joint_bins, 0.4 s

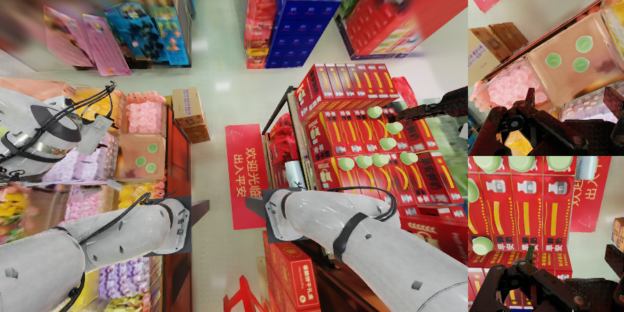R joints -9 -27 -44 -140 -14 126 -48, 280 -638 671, 17 0 -99, -4 100 -1, 88. L joints 8 -7 26 -159 -9 161 -20, 354 493 492, 16 0 -99, -85 51 -14, 87. Camera 75 2 1094, 25 -7 -97, -8 -100 5

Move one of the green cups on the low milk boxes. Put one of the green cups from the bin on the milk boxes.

142 168 99 155 146 129 97 255 124 177 128 151 71 134 142 254
